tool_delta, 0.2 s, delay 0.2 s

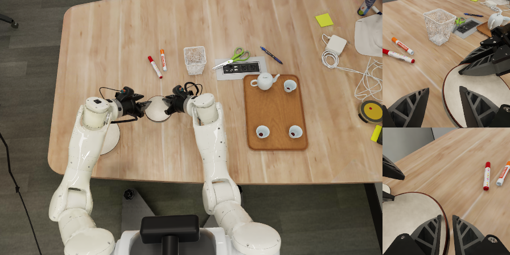R -106 1148 560, -67 59 46, 67 19 72, 11. L -189 1112 542, 58 63 51, 73 -12 -67, 40. Camera 1266, 0 93 36, 100 0 0

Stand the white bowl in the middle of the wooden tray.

R482532470492502506489 L504500452500500500501
